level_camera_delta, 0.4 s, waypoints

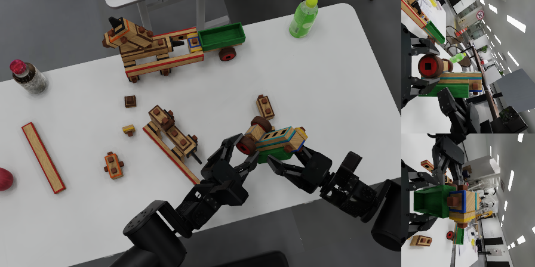R 184 876 210, -81 13 58, 59 18 79, 52. L 107 861 218, 60 18 78, 68 40 -62, 51. Camera 1045, 0 96 28, 100 0 0

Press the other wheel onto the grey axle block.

R500500501500500500459 L502500501500500500459
